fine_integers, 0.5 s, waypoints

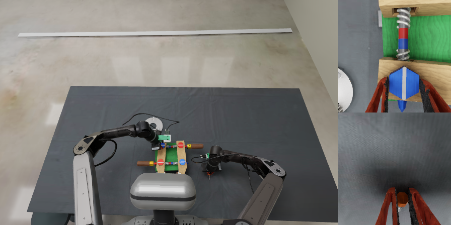R 307 -250 14, -20 0 -98, 1 -100 0, 12. L 445 36 147, 0 -34 -94, -100 1 -1, 32. Camera 52 -24 1212, 50 1 -87, -1 -100 -2
30710,-25010,1420,31225,171,-3184,1222,44482,3642,14672,20170,-20477,3616,3197

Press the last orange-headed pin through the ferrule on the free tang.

30762,-24766,1871,31228,255,-3164,0,44467,3637,14681,20169,-20480,3599,0
